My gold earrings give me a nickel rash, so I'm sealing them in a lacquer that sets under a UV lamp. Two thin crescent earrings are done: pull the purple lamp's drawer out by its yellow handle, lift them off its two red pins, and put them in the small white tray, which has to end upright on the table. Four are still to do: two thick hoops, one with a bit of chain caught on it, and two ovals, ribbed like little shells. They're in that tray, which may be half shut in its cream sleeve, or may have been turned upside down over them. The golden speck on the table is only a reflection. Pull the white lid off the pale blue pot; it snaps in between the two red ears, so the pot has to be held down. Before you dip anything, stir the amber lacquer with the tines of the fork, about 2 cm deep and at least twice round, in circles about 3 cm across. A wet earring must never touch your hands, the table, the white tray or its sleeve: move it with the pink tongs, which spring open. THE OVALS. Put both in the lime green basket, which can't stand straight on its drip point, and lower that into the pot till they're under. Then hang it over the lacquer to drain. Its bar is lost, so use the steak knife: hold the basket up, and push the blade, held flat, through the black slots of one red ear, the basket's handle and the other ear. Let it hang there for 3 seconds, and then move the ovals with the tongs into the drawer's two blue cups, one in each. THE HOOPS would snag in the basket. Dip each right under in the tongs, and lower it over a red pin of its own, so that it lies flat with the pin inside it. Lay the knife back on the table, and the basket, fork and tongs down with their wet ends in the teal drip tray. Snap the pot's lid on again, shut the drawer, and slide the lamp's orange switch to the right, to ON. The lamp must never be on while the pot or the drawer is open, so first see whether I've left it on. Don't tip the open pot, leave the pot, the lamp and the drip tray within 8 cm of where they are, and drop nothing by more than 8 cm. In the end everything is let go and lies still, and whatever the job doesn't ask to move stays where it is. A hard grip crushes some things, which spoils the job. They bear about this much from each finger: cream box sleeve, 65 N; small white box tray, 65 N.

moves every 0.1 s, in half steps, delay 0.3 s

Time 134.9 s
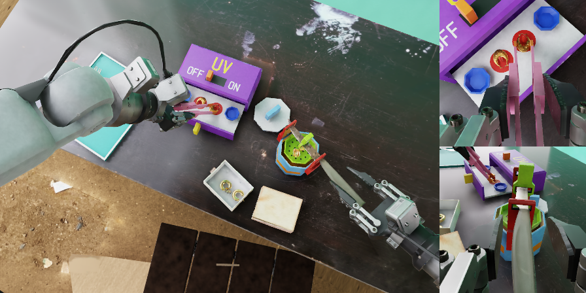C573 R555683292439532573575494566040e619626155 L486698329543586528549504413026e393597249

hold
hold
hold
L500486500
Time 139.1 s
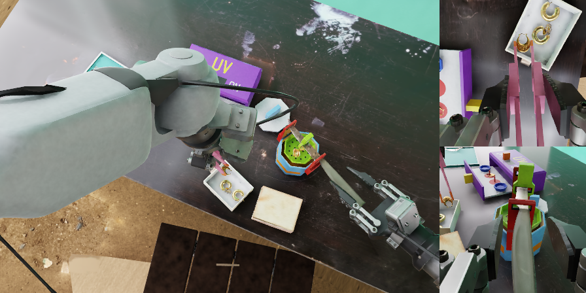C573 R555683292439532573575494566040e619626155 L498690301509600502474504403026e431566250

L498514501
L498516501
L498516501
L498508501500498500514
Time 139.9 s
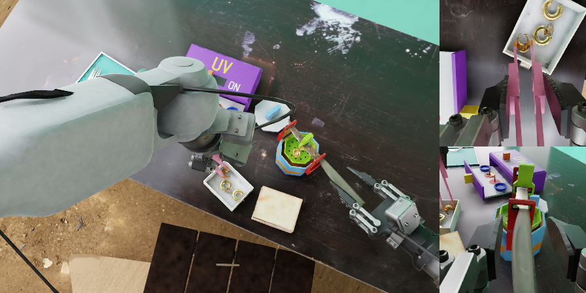C573 R555683292439532573575494566040e619626155 L498694301510600501475504403030e432569252

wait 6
L499472504501496498500
L496444507501490496500
L492440521503480491500
L488456529504470486500
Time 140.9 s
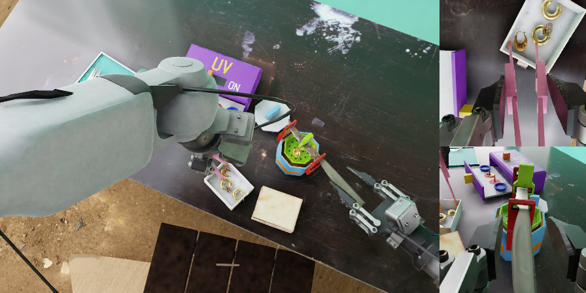C573 R555683292439532573575494566040e619626155 L497694301510600501476504403033e431569251

L482474531504466486500
L482478531504468486500
L485484532504468486500e473486487
L481488533504468486500e481482487
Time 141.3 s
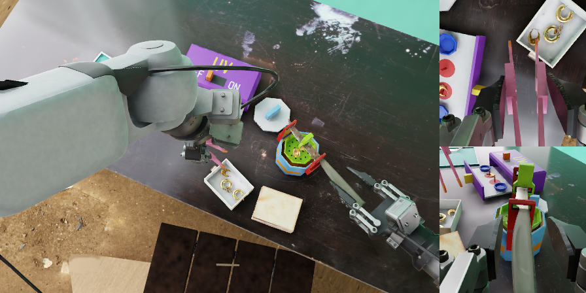C573 R555683292439532573575494566040e619626155 L495685306516599506493507400033e424565249

L474494537505468490500
L474496537505466488500
L477500534504466486500
L480504531504468484500e488494493
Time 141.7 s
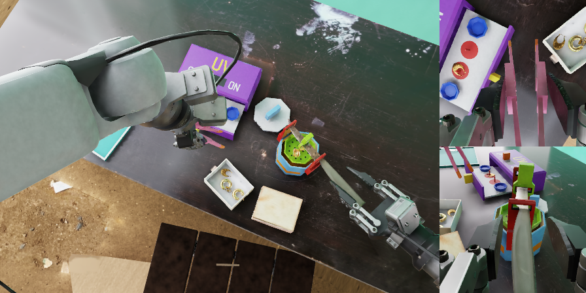C573 R555683292439532573575494566040e619626155 L492682312524596513518509402033e417564247

L482508531502468487500e498490494
L473510535503468491500
L480516531505468488500
L483524526504466486500e486512502
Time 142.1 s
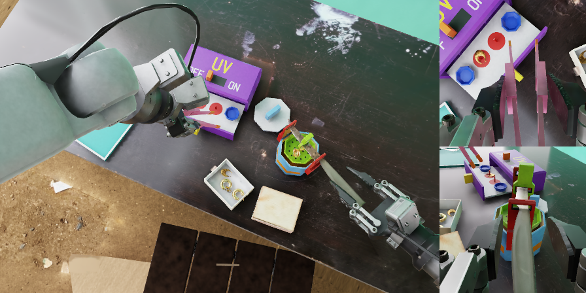C573 R555683292439532573575494566040e619626155 L488682320530593523543508410033e411565246

L489528520502470487500e495510504
L485528519503474491500
L489522512502480493500
L495520504501488496500
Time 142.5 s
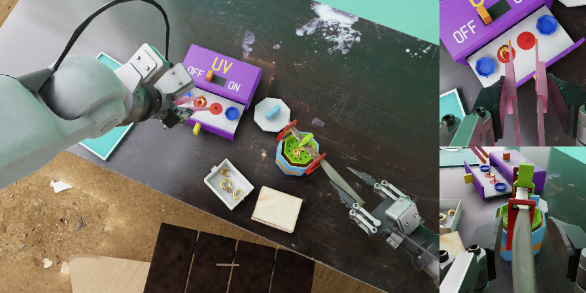C573 R555683292439532573575494566040e619626155 L484685327531589533564506423033e408567246

L501516504501496496500
L501516504499496498500
L499514504e510502505
L500512506501496498500
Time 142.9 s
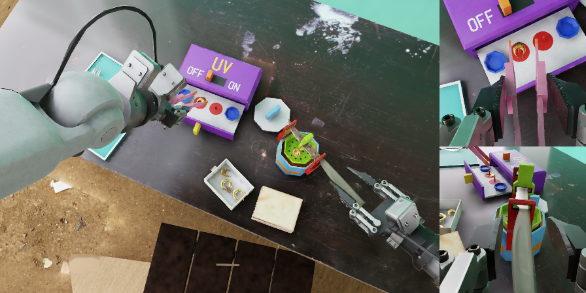C573 R555683292439532573575494566040e619626155 L482690329531587538573504432033e407570247

L499514504
L497514503502498499500
L499506502
hold
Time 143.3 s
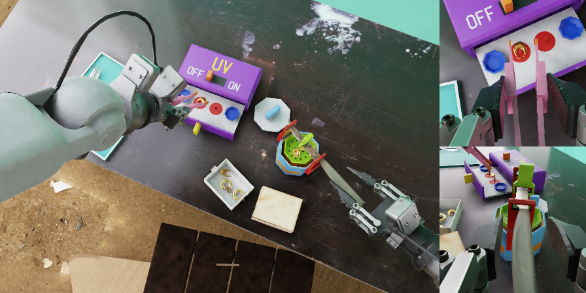C573 R555683292439532573575494566040e619626155 L482693330531587539575503434033e408571248

hold
hold
L499504502500498500500
L499510502
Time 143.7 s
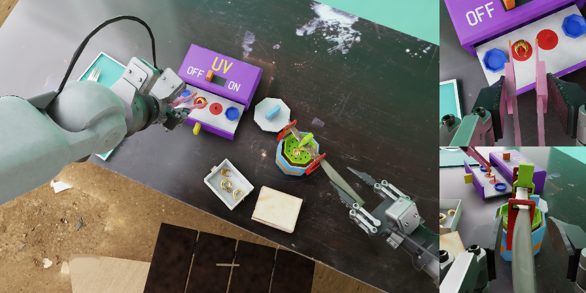C573 R555683292439532573575494566040e619626155 L482694330531587539575503434033e408572249

L499514502
L499512502
L501512502
L501512502
L501512502
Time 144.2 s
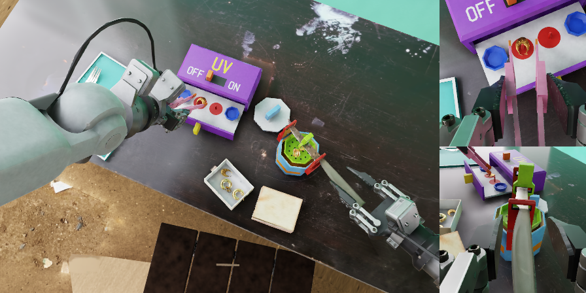C573 R555683292439532573575494566040e619626155 L482696330531587539576503435033e408573249

L501508502
L502504501500500500466
L502502501500500500466
L502500501500502500474
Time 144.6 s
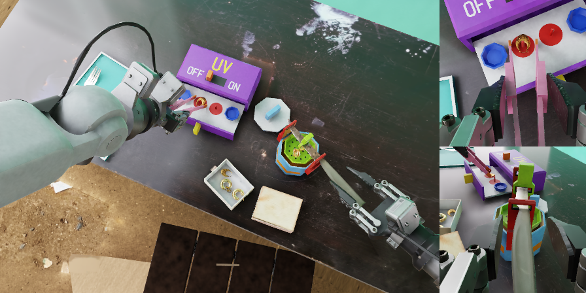C573 R555683292439532573575494566040e619626155 L482698330531587539576502435033e408574250

L502500501500502500474
L502500501500500500474
hold
hold
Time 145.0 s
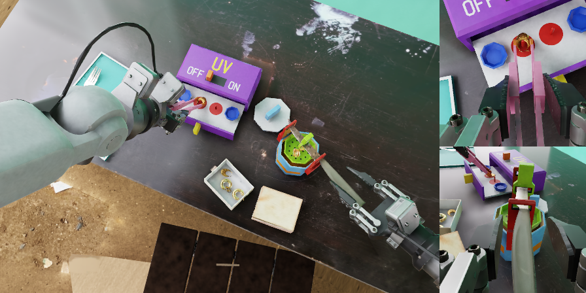C573 R555683292439532573575494566040e619626155 L482698330531587539576502435026e408574250

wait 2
L500486500
L500472500
L501452496
L498442488500502500490
L509446468497516503490
L520454450494528508490
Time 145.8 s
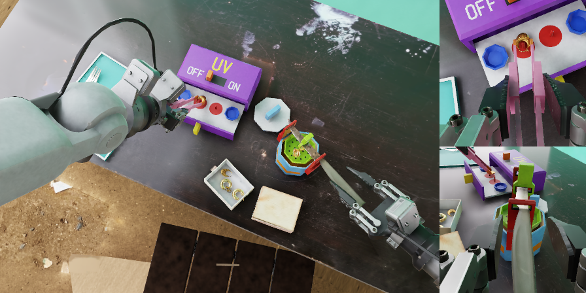C573 R555683292439532573575494566040e619626155 L482695330530587539576503435026e408573249

L513474467497518505490
L519480465497522505490
L524484449494530508490
L530488441493536511490
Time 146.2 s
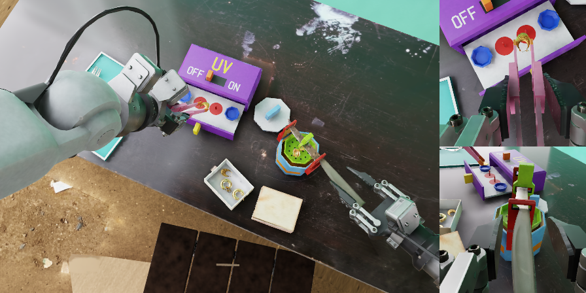C573 R555683292439532573575494566040e619626155 L484686323532589533568503427026e407566245

L530494441493536511490e546464492
L525506446492532509490e553468496
L518510457497528509490
L511514467496522507490
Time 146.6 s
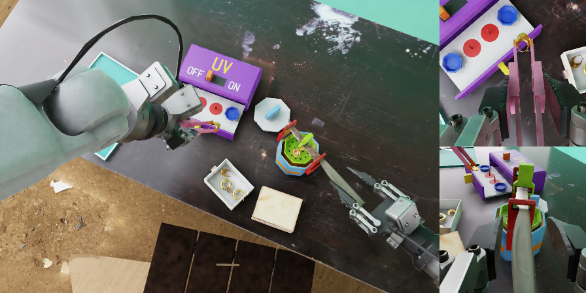C573 R555683292439532573575494566040e619626155 L489684313533592522550503413026e410562244

L509508481497512503490
L507506488499508502490e529488498
L508506485499510502490e532486496
L507506483499512504490
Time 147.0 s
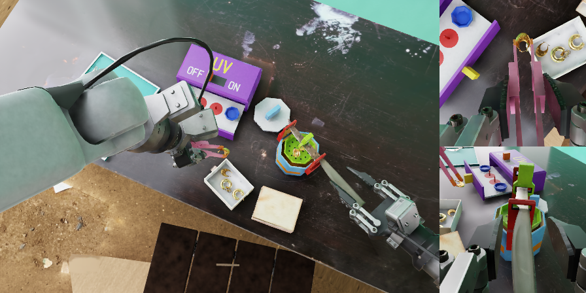C573 R555683292439532573575494566040e619626155 L493686304531594512533501406026e418558244

L502508487499510502490
L505506488499508502490
L505506488499508502490
L507506488499508502490
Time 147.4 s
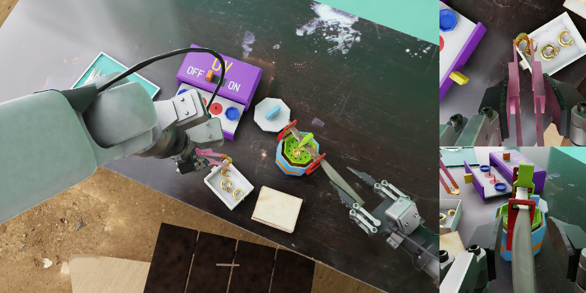C573 R555683292439532573575494566040e619626155 L494687301529595509526501404026e423557244

L505506490499506502490
L505502494
hold
hold
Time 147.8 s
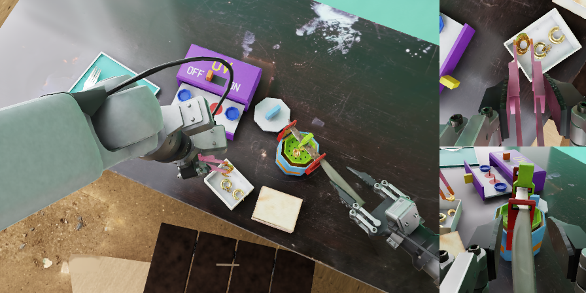C573 R555683292439532573575494566040e619626155 L495689298528596506521500402026e425557244

hold
L501510502
L501520502
L501524502
L499516502
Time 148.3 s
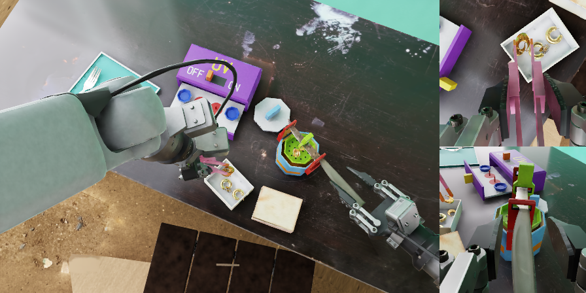C573 R555683292439532573575494566040e619626155 L496689298528596506521500402026e426557244

L499514502
L499514502
L500516500
L501516502
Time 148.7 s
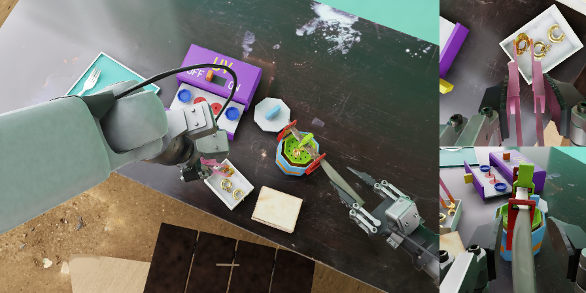C573 R555683292439532573575494566040e619626155 L496693298528596506520500402026e426559246

L499512502
L498506501500500500514
L499502502500500500505
hold
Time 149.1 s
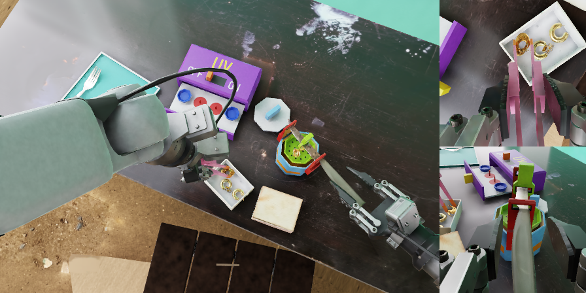C573 R555683292439532573575494566040e619626155 L496695298528596506520500402026e427561247

hold
hold
hold
hold
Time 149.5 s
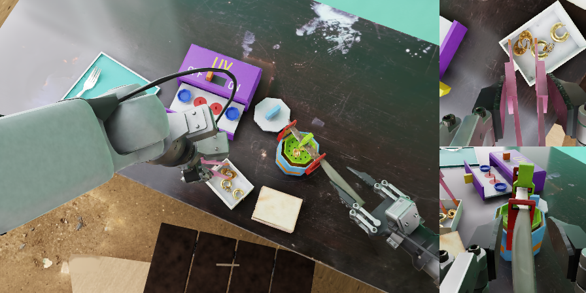C573 R555683292439532573575494566040e619626155 L496696298528596506520500402032e427561247

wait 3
L506468498503496495500
L512436498504492493500
L527432498509480487500
L539446497511470482500
L543466483507468481500
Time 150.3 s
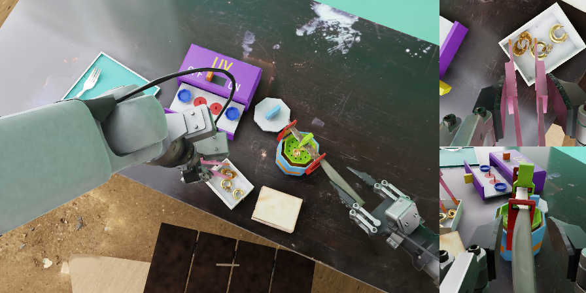C573 R555683292439532573575494566040e619626155 L496693298529595507522500402032e425560246

L549470483507468481500
L557476483504466484500
L561482481500466487500
L566488484498466492500
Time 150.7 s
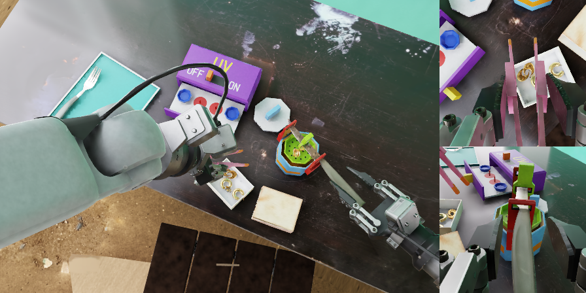C573 R555683292439532573575494566040e619626155 L503683299537591521543503410032e420555242

L568496482495466497500e539518519
L546498486498480499500e516522518
L542498487496484501500
L538498493493478504500
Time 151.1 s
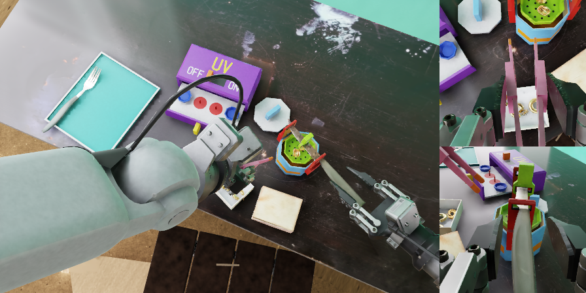C573 R555683292439532573575494566040e619626155 L515680297536588531566500425032e424555242

L548494492495480506500e528534525
L529494499499488502500e496544528
L527498492494490500500
L520500496495488504500
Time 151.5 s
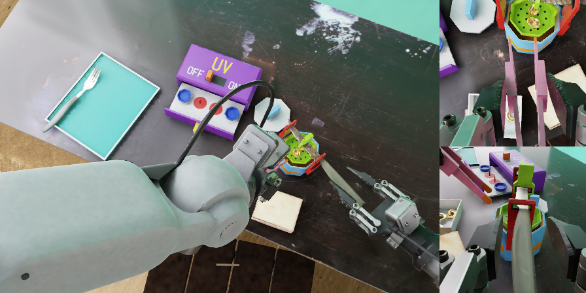C573 R555683292439532573575494566040e619626155 L522680295529590534576500436032e430558245

L525496499497490503500e508536520
L520498498499492502500e496548526
L520498496496490501500
L519498494496492501500
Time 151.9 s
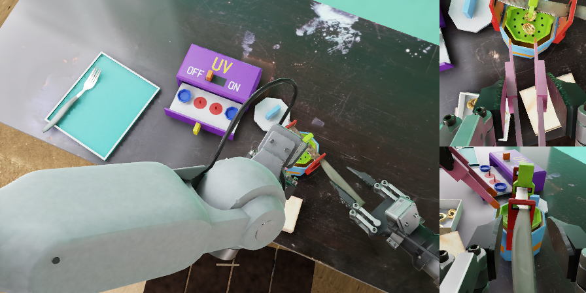C573 R555683292439532573575494566040e619626155 L526680294524591533581500442032e433563248

L518496499499492502500e505538517
L510498499499494502500e492550523
L513500494
L504498501
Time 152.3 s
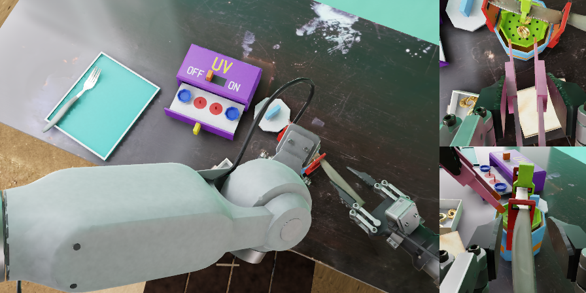C573 R555683292439532573575494566040e619626155 L530680294519592534585502447032e435569252

L499496502
hold
hold
hold
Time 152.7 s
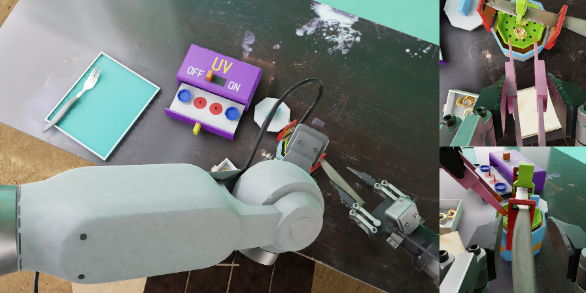C573 R555683292439532573575494566040e619626155 L531680293518593533586501449032e434575254

hold
L504512507
L510520514
L511524515e502556520
L507516508e491560519
L507514502
L510512505
L507512508e501538510
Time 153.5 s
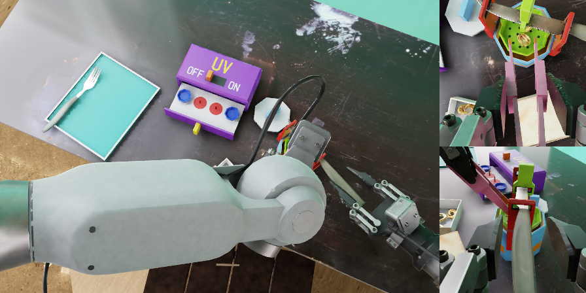C573 R555683292439532573575494566040e619626155 L532683296518592534586502449032e435580256

L506512505e497544511
L506508498498500499467
L502502501498500501467
L501498502500500500475
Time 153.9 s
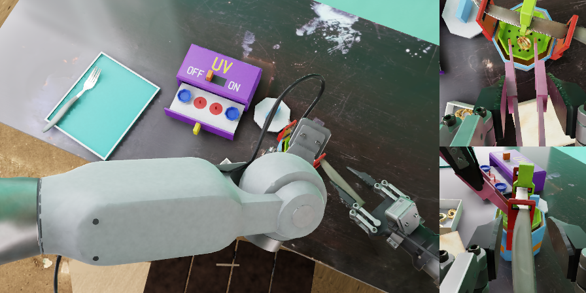C573 R555683292439532573575494566040e619626155 L533685297518592534586502449032e434587258

L501500502500500500474
L502500499500500500474
L502492499
L502484499
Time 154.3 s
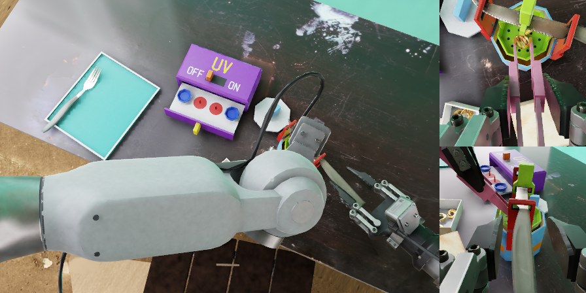C573 R555683292439532573575494566040e619626155 L533685298518593533586502449026e433589259

L502486499
L502494499e497512503
Le497516503
hold
hold
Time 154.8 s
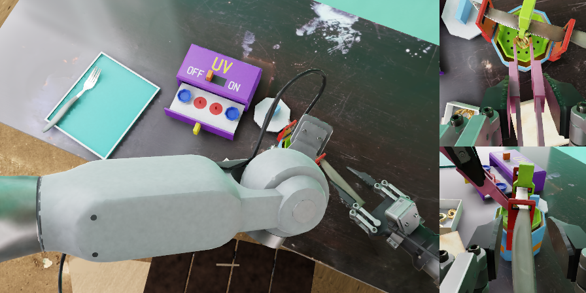C573 R555683292439532573575494566040e619626155 L534683298518593533586502449026e433589259

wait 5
L492480488
L486460475
L480448475
L475450478501500498490e455502497
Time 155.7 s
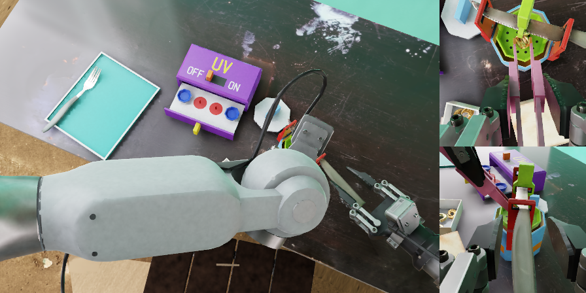C573 R555683292439532573575494566040e619626155 L533683297518593533586502449026e432590259

L462484505505500496490e444530500
L460516527506502494490
L463530524
L463530528503500497490
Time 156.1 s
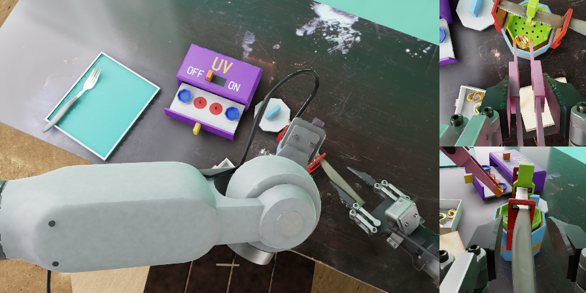C573 R555683292439532573575494566040e619626155 L528675294518592535586502449026e425588258

L460530535507500496490
L459530531505498496490
L463532528505500496490
L459532536507502496490
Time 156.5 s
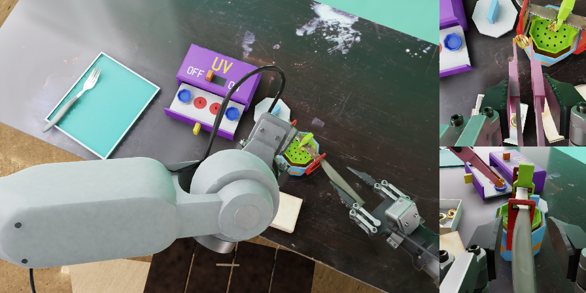C573 R555683292439532573575494566040e619626155 L521679301521590539586502448026e416593257

L459532529
L463530528503498497490
L466526533505500494490e472502490
L460530533503498497490e472500490
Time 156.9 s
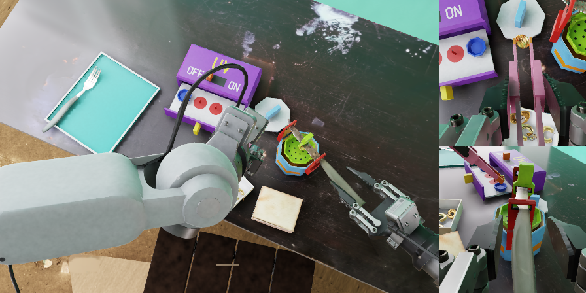C573 R555683292439532573575494566040e619626155 L513684308524587543586502448026e408597256

L475518520
L484512515503500497490
L484512515
L477518515502500499490e490494495
